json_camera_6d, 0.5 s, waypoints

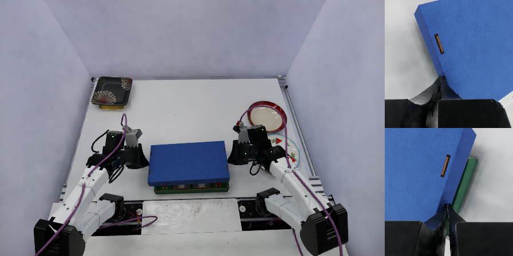R 159 136 910, -54 7 84, 84 -2 54, 0. L -195 149 910, 51 1 86, 86 -5 -51, 0. Camera 953, 1 -51 -86
{"right": {"position": [0.159, 0.136, 0.910], "rotation": [-0.056, -0.998, 0.041, 0.840, -0.024, 0.542], "gripper": 0.000}, "left": {"position": [-0.195, 0.149, 0.910], "rotation": [-0.037, -0.999, 0.036, 0.861, -0.049, -0.506], "gripper": 0.000}}

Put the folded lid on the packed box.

{"right": {"position": [0.142, 0.150, 0.893], "rotation": [-0.049, -0.995, 0.082, 0.784, 0.012, 0.620], "gripper": 0.000}, "left": {"position": [-0.175, 0.161, 0.892], "rotation": [-0.048, -0.996, 0.074, 0.801, -0.082, -0.592], "gripper": 0.000}}
